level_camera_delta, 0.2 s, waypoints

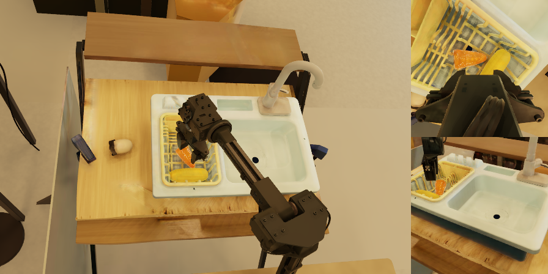R 88 684 332, 5 99 -12, 62 -13 -77, 37. Camera 770, 16 87 47, 98 -18 0

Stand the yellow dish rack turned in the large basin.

R501492514504483504501
